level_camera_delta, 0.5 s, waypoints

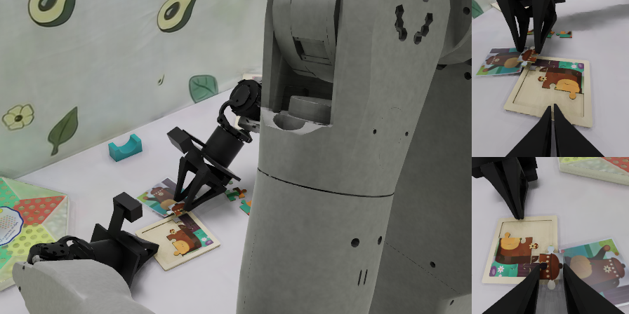R -90 789 911, -58 67 -46, -56 8 82, 28. L -140 806 807, 61 45 65, 73 1 -69, 3. Camera 823, 0 61 80, 100 0 0

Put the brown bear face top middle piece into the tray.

R486506487500500500496 L500500500499500499499
